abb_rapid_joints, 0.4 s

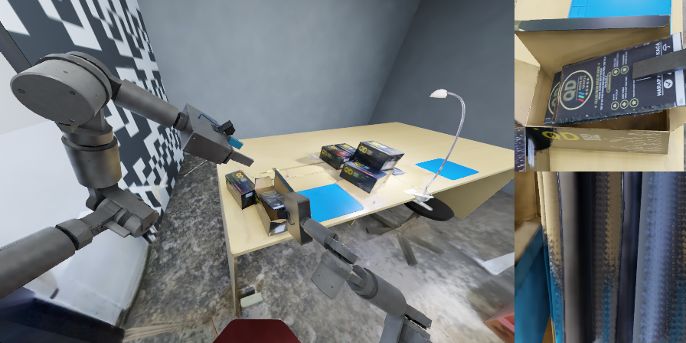R joints 132 -92 31 105 -10 -81 137, 471 -95 168, 85 30 -43, 41 14 90, 25. L joints -164 -100 121 -104 -48 107 -6, 426 45 424, 43 -66 -62, -89 -41 -19, 74. Torso joints 166. Base. Camera 54 1 609, 83 0 -56, 1 -100 0
T_ROB_R: MoveAbsJ [131.7,-92.3,30.7,105.3,-9.8,-81.2,136.6], vmax, fine, tool0;
T_ROB_R: g_MoveTo 25.4;
T_ROB_L: MoveAbsJ [-164.2,-100.4,121.0,-103.8,-47.9,106.8,-5.8], vmax, fine, tool0;
T_ROB_L: g_MoveTo 74.0;
Set_torso [166.2];
Set_base [0.0,0.0,0.0];

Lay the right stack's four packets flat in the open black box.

T_ROB_R: MoveAbsJ [145.3,-99.6,37.7,92.0,7.9,-91.2,131.4], vmax, fine, tool0;
T_ROB_R: g_MoveTo 0.0;
Set_base [0.1,0.0,0.0];
